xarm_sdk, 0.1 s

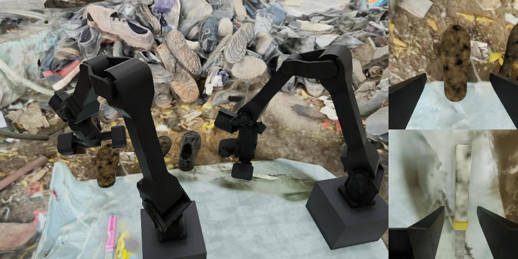R 226 -24 20, -2 -2 -100, 90 -43 0, 43. L 310 427 120, 43 -2 -90, 1 -100 2, 86. Camera -357 253 721, 75 -14 -64, -19 -98 0
right.set_servo_cartesian([225.9, -24.3, 20.0, -179.7, 1.5, 64.4])
right.set_gripper_position(422)
left.set_servo_cartesian([309.9, 426.7, 120.3, 178.5, -25.4, 0.9])
left.set_gripper_position(850)

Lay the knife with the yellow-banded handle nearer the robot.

right.set_servo_cartesian([226.7, -23.8, 48.4, -179.7, 1.5, 64.4])
right.set_gripper_position(501)
left.set_servo_cartesian([309.8, 426.6, 120.2, 178.5, -25.4, 0.9])
left.set_gripper_position(847)
